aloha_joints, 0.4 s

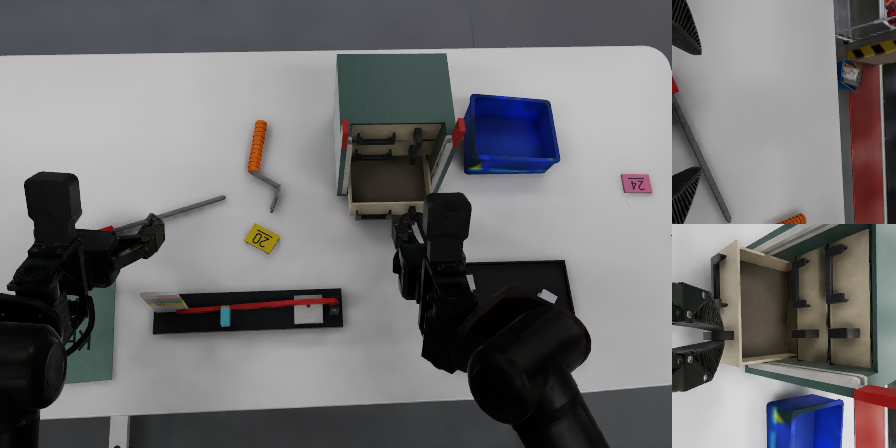R joints -6 -19 23 -112 -45 47 -41, 518 -139 38, 77 1 -64, 1 -100 0, 9. L joints -3 16 3 -116 16 64 -1, 531 282 46, 75 -6 -66, -7 -100 0, 96. Camera 174 11 858, 38 -4 -92, -2 -100 4
[-0.051, 0.273, 0.057, -2.016, 0.284, 1.125, -0.014, 1.00, -0.112, -0.335, 0.401, -1.947, -0.781, 0.819, -0.722, 0.10]

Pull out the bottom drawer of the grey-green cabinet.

[-0.051, 0.273, 0.057, -2.016, 0.284, 1.125, -0.014, 1.00, -0.072, -0.349, 0.398, -1.992, -0.793, 0.822, -0.740, 0.24]
